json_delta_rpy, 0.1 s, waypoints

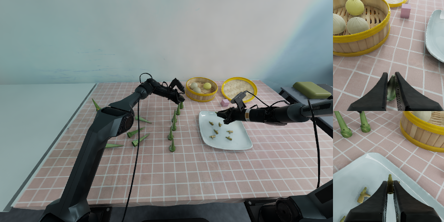R 410 -257 62, 63 48 -61, 63 -78 4, 7. L 529 -64 74, 20 -80 -57, -97 -25 2, 9. Camera 10 49 515, 69 -3 -72, -4 -100 0

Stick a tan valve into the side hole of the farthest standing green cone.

{"right": {"position": {"x": 43.3, "y": 88.4, "z": 0.0}, "rotation": {"roll": 1.5, "pitch": -0.2, "yaw": 8.1}, "grip": 0.00}, "left": {"position": {"x": -0.5, "y": 0.2, "z": 0.8}, "rotation": {"roll": 0.1, "pitch": 0.2, "yaw": 0.2}, "grip": 0.00}}
